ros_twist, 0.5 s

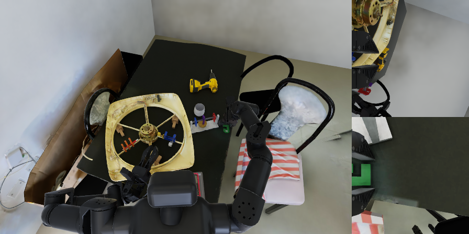R 622 -374 12, 26 -4 -96, -12 -99 0, 53. L 375 95 208, 91 -40 3, -39 -86 34, 22. Camera -105 -22 1185, 57 -1 -82, -4 -100 -2

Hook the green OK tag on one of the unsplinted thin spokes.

right_twist: {linear: {x: -0.001, y: -0.002, z: 0.007}, angular: {x: 0.00, y: 0.00, z: 0.00}}
right_gripper: {position: 0.000}
left_twist: {linear: {x: 0.000, y: 0.000, z: 0.000}, angular: {x: 0.00, y: 0.00, z: 0.00}}
left_gripper: {position: 0.021}
